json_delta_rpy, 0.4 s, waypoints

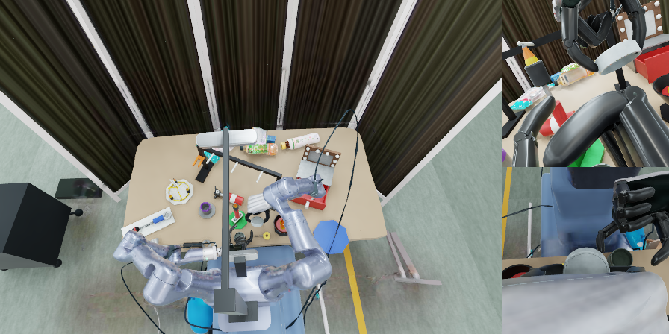R 253 -75 181, -54 6 -84, 8 100 2, 52, tips -13 86 138, -25 124 153, -27 73 96, -43 81 86, -57 79 69. L 227 -11 155, 92 -38 -7, -38 -86 -33, 64, tips 25 76 135, 44 129 148, 37 72 85, 53 78 76, 67 77 62. Camera -114 -38 1331, 48 -2 -88, -6 -100 -1

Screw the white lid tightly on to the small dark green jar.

{"right": {"position": {"x": -12.3, "y": 4.1, "z": -19.4}, "rotation": {"roll": 0.6, "pitch": -9.4, "yaw": 8.4}, "grip": 0.02, "thumb": {"thumb_x": -0.1, "thumb_y": -0.5, "thumb_z": 0.5}, "index": {"index_x": 0.0, "index_y": -0.2, "index_z": 0.0}}, "left": {"position": {"x": -14.7, "y": 18.7, "z": -41.9}, "rotation": {"roll": -2.5, "pitch": 12.1, "yaw": -1.8}, "grip": 0.73, "thumb": {"thumb_x": -0.2, "thumb_y": 0.7, "thumb_z": -0.6}, "index": {"index_x": 0.0, "index_y": -0.3, "index_z": 0.0}}}
